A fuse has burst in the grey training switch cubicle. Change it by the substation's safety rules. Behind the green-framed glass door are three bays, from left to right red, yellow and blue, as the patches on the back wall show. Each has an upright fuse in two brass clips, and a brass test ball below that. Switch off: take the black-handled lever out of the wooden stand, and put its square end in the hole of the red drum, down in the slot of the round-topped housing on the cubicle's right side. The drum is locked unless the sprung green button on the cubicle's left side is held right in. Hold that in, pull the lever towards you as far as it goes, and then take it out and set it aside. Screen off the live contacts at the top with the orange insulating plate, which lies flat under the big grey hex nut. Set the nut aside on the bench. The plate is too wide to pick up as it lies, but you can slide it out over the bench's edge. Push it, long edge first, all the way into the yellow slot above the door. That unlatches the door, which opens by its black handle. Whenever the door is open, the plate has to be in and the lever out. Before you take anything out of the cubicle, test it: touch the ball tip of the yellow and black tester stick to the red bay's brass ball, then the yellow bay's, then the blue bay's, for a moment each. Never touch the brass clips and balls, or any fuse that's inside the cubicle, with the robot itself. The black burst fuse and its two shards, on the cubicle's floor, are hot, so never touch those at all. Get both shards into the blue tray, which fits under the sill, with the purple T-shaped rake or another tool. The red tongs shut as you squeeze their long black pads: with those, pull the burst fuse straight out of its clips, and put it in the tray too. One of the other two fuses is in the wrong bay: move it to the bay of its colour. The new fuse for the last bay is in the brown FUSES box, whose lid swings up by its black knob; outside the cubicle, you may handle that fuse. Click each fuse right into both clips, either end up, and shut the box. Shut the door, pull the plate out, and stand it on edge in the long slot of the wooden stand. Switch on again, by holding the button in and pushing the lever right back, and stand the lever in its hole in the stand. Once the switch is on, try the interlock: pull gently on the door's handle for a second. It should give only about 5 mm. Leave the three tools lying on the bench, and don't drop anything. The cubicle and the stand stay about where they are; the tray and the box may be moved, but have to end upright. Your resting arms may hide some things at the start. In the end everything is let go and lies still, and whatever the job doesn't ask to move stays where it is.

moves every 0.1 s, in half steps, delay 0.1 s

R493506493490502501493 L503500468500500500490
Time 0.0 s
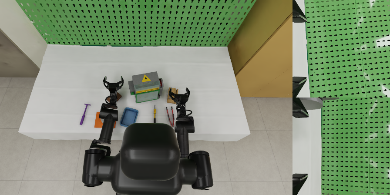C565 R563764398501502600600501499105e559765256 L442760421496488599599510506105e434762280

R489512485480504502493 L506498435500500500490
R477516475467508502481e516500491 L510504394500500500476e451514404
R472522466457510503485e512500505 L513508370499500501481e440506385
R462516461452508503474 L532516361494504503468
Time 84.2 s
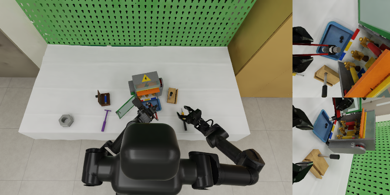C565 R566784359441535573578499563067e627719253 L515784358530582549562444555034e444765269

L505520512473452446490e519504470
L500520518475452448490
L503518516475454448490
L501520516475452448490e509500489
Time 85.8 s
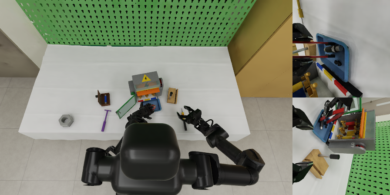C565 R566784359441535573578499563067e627719253 L514800368551567554453469583043e448766266

hold
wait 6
L502476493505508506500
L505452488511514512500
L508446488517524522500
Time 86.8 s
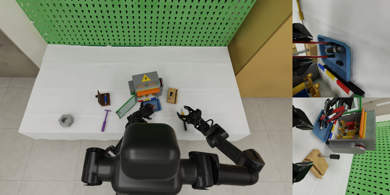C565 R566784359441535573578499563067e627719253 L515796367551567554458465584043e445765268

L511452488518534529500e433484569
L511466488520542541500e424472589
L509472495527548551500
L513476494528552553500
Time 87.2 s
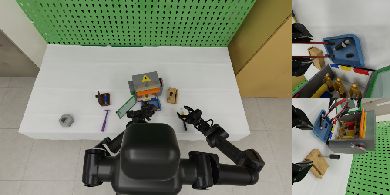C565 R566784359441535573578499563067e627719253 L517790363547573549489449585043e435762278

L512480492525552552500
L509480495527552554500
L512478495527552554500
L508480500527550554500
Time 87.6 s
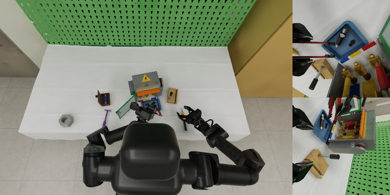C565 R566784359441535573578499563067e627719253 L520786359537581546542441569043e429754293

L507480505528550555500
L497488521529544557500
L491492538532540560500
L486496545532538560500
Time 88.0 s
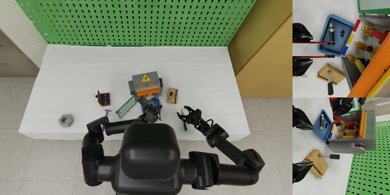C565 R566784359441535573578499563067e627719253 L520785360517583553586461533043e429744307

L489494545532538557500
L489494542527530548500
L491494535523526541500
L494494527518520529500
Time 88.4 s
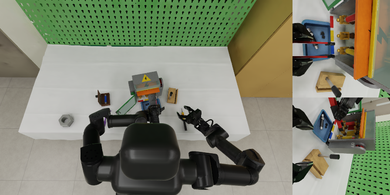C565 R566784359441535573578499563067e627719253 L518785366504576565599488508043e431736315

L495494521514514522500e511466525
L496494514508506512500e508476517
L499492511
L500494508
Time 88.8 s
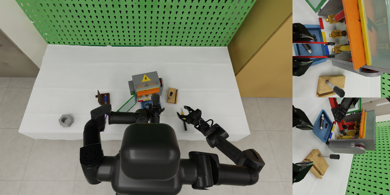C565 R566784359441535573578499563067e627719253 L518785369501572570600500498043e433731319

L500496506
L498496504
L498498504
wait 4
L501498513
L500498527499496499500
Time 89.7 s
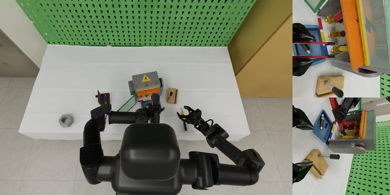C565 R566784359441535573578499563067e627719253 L518785370500571570600501499043e433730319

L500498533
L500496533
L498498531
L498498531
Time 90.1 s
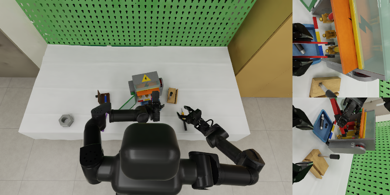C565 R566784359441535573578499563067e627719253 L517785377500572570600500500043e435729321

L498498531
L500496530e508482512
L500496530e508480512
L498496531
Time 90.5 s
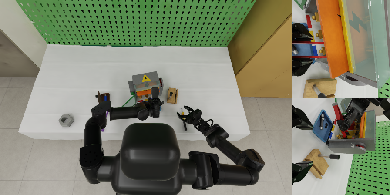C565 R566784359441535573578499563067e627719253 L517785382500572569600500500043e435727322

L498500518
L500500506
L501500499499500501477
L501500499499500501477
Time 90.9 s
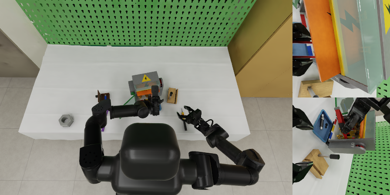C565 R566784359441535573578499563067e627719253 L517784385499572570600500501040e436725323

L500500500500500500483
L500502500500500500487
L500500500500500500487
L500500500500500500487
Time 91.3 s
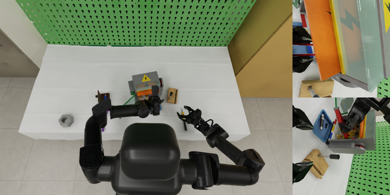C565 R566784359441535573578499563067e627719253 L517784385499572570600501500034e436725323

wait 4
L500500492
L502500485
L504502478
L503504476
L505500469
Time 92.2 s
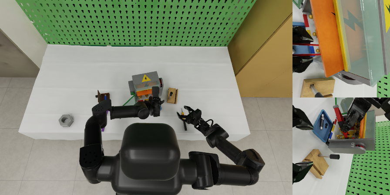C565 R566784359441535573578499563067e627719253 L518784382499572570600500501034e436726322

L506498465
L511498450
L511500437
L485502444
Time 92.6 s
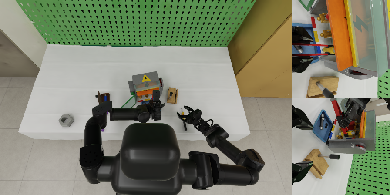C565 R566784359441535573578499563067e627719253 L519783375499571570600501501034e435727322

L455504459e454494493
L436502480499496501490e444486494
L436498488
L463498495
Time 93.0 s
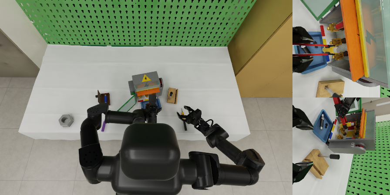C565 R566784359441535573578499563067e627719253 L510783367498572569600501502034e428727320

L487500498
hold
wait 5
L497498511
L495498521
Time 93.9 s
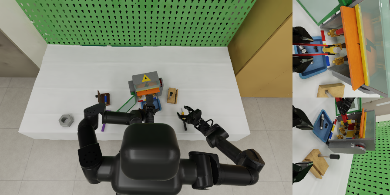C565 R566784359441535573578499563067e627719253 L507783367498572569600501502034e424726319

L491498529
L491496529
L493498528
L493498525
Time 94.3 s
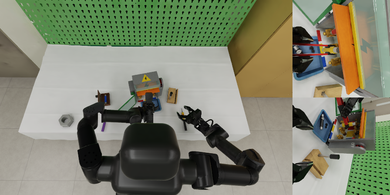C565 R566784359441535573578499563067e627719253 L506783372499572569600501501034e424725320

L494500524e501478510
L494500524e502478511
L493502522
L495504518
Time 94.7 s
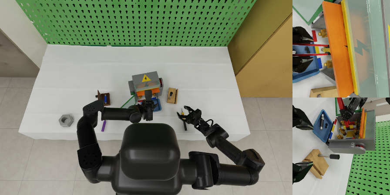C565 R566784359441535573578499563067e627719253 L505783376499572569600500502034e424722322

L496504517
L496502517
L496500517
L496500517
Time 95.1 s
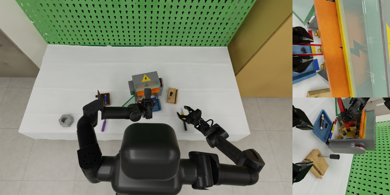C565 R566784359441535573578499563067e627719253 L505784379498572569600501501034e424721322

L493500519e502482509
L495498521e502482509
L495496515
L497498505
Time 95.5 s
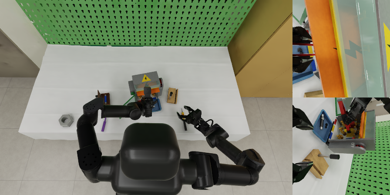C565 R566784359441535573578499563067e627719253 L504784382499572569600501502034e425719323

L498500504
L498500504
L498500504
L497500503
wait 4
L497500503500500500514
L497500503500500500512
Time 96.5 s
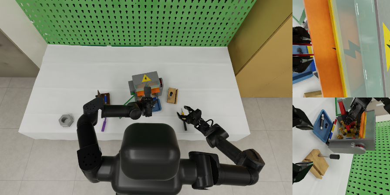C565 R566784359441535573578499563067e627719253 L504784382498572569600501502035e425719323

L499500501500500500508
L503500497
L503500497
L503500497
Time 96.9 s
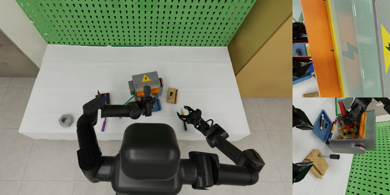C565 R566784359441535573578499563067e627719253 L503784383498572569600501502045e425719323

L503500497
L505500479
L506500459
L506504446
L503508441
L510498418500514500500
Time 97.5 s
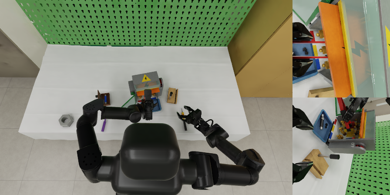C565 R566784359441535573578499563067e627719253 L505783376498572570600501502045e423720322

L514490396500528500500
L512462417524538503500
L507432451548542503500
L492418464558548510500
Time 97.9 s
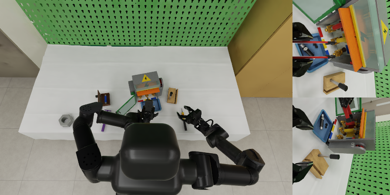C565 R566784359441535573578499563067e627719253 L508776360514561578598502480045e417719320

L483410469561554517500
L435426491542552541500
L393444510523544565500
L371436530520538573500e393368435
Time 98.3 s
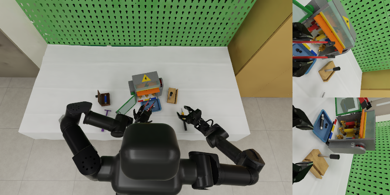C565 R566784359441535573578499563067e627719253 L498761355538541583574539446045e400702314

L372434531517538573500e405386416
L371434535519536572500
L372434534520536573500
L374454530513532577500
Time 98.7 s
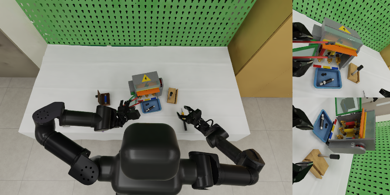C565 R566784359441535573578499563067e627719253 L476753359538553576530571436045e385683301

L377470527507528580500
L381496523501524582500
L384516521495520585500e535404506
L387528521492522587500e572384535
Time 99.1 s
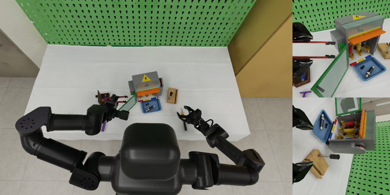C565 R566784359441535573578499563067e627719253 L452750363518568571471572437045e383669292

L384532523492522587500
L401554543496532579500
L422576562496540571500
L437598570494540559500
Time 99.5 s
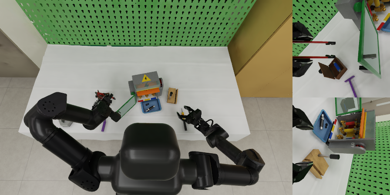C565 R566784359441535573578499563067e627719253 L433758371491572569425541448045e401652303

L454608571493542549500
L459606569495540542500
L458604564496536541500
L458584546497524530500
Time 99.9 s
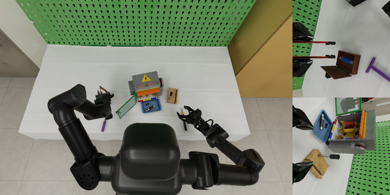C565 R566784359441535573578499563067e627719253 L424779389488569572403507477045e415662319

L474564534496520522500
L483534518497510511500
L491514505
L497504500
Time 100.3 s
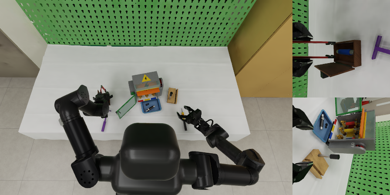C565 R566784359441535573578499563067e627719253 L421786393488569572401497486045e415671323

hold
L499504499
hold
hold
hold
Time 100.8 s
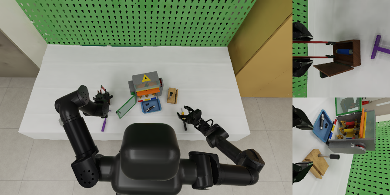C565 R566784359441535573578499563067e627719253 L421787393488569571401497486045e415672323

hold
L497516500500500506500
L497532500501500510500
L500540497500502508500e490542507
L502538496e476542497
L496532498
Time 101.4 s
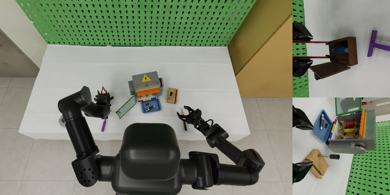C565 R566784359441535573578499563067e627719253 L421792393485568572401491488045e416677324

L499528499
L499526499e475532493
L500526500e467536487
L496516498
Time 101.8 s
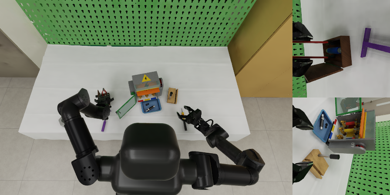C565 R566784359441535573578499563067e627719253 L420798393485568572401491488045e412683324

L499506499
L501500501499498501474
L501500501499498501474
L500500500500500500482
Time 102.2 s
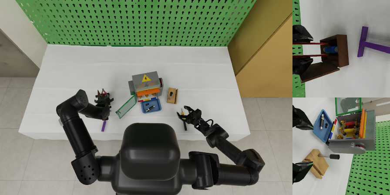C565 R566784359441535573578499563067e627719253 L420799393484568571401491487036e410685323

L500500500500500500487
L500500500500500500487
L500500500500500500487
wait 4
L500480500
L500462500
